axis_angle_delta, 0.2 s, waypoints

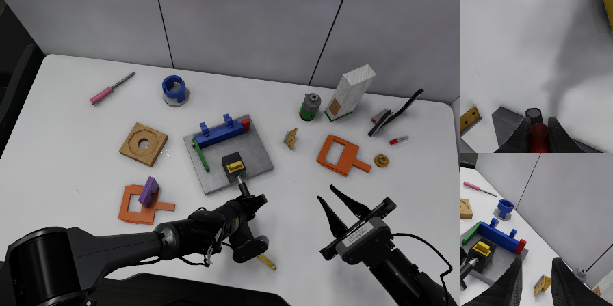R 292 -193 267, 74 65 -20, 66 -63 40, 21. L 300 -52 72, 47 -28 -84, -45 74 -50, 12. Camera 101 -46 870, 38 6 -92, 16 -99 0

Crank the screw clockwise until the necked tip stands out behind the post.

right position: 0.0 0.0 0.0; gripper: 2.1
left position: 0.4 -0.4 0.5; rotation: 0.83 -0.07 0.56 0.5; gripper: 0.0
